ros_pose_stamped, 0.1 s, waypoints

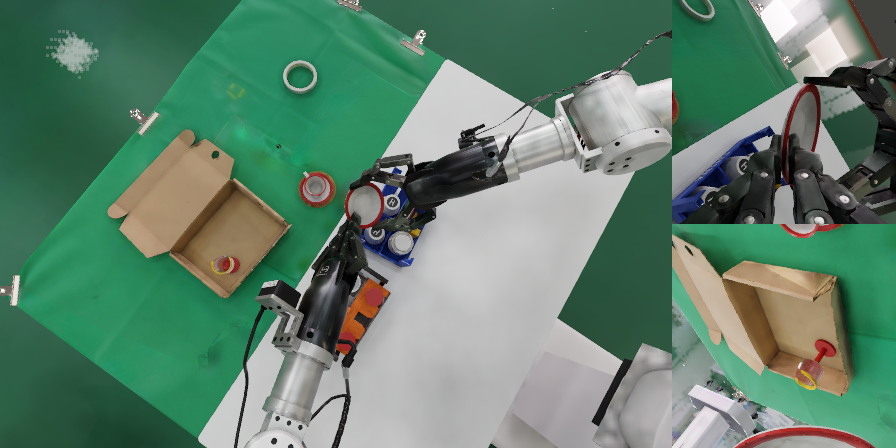R 427 -47 284, 59 65 -49, -79 33 -51, 85. L 427 -15 282, 22 -87 -43, -51 -48 71, 5. Camera 402 84 886, 8 -13 -99, -83 -55 0
right_pose: {position: {x: 0.4271, y: -0.0470, z: 0.2835}, orientation: {x: -0.576, y: 0.642, z: 0.052, w: 0.504}}
right_gripper: {position: 0.0855}
left_pose: {position: {x: 0.4270, y: -0.0146, z: 0.2820}, orientation: {x: 0.829, y: -0.171, z: 0.234, w: 0.479}}
left_gripper: {position: 0.0049}

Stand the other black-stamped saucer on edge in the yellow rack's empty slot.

right_pose: {position: {x: 0.4268, y: -0.0465, z: 0.2830}, orientation: {x: -0.576, y: 0.642, z: 0.052, w: 0.503}}
right_gripper: {position: 0.1074}
left_pose: {position: {x: 0.4264, y: -0.0145, z: 0.2822}, orientation: {x: 0.829, y: -0.171, z: 0.235, w: 0.478}}
left_gripper: {position: 0.0000}
